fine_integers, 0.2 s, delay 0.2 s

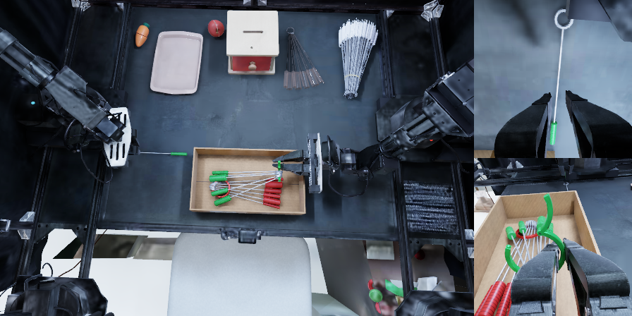R -135 -71 97, 1 100 -9, 100 -1 -2, 3. L -98 314 62, -1 -3 -100, 100 10 -1, 13. Camera -312 20 831, 25 2 -97, 4 -100 -1
-13524,-7125,9720,-12854,-12550,-11592,261,-9817,31439,6180,21029,23183,-402,1263

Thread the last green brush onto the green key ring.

-13535,-7125,9721,-12849,-12553,-11590,0,-9495,32931,4114,22198,22320,93,1419
